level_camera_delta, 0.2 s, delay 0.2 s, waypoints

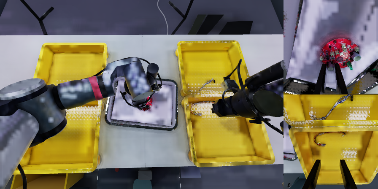R 337 499 83, 1 100 0, 100 -1 3, 45. L -13 593 157, 0 100 -1, 37 0 -93, 15. Camera 619, 2 96 29, 100 -2 0

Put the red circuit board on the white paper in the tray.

R470500490498475501500 L500494500500500500517
